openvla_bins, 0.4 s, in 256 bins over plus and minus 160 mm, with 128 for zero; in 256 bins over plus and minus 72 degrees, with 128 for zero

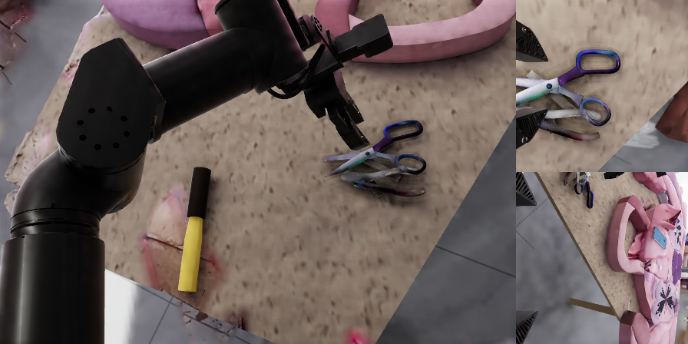R 559 73 437, -11 -50 86, 94 -34 -8, 103. L 183 -72 832, 55 47 69, 6 80 -59, 52. Camera 858, -21 -34 -92

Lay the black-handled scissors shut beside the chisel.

128 128 128 128 128 128 255 135 134 137 128 128 128 131
